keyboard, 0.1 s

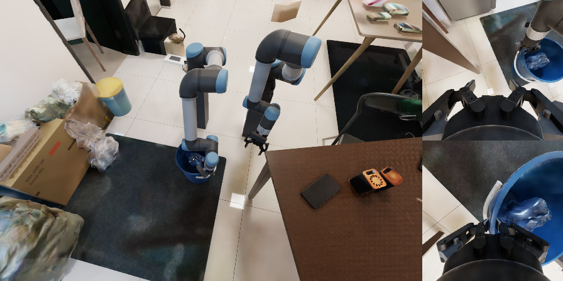R -27 1281 517, -11 98 14, -63 -18 76, 13. L 257 1064 564, -25 91 -33, -83 -3 55, 85. Camera 830, 0 86 51, 100 0 0

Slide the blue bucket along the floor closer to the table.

R> z40 L> a2 f6 s2
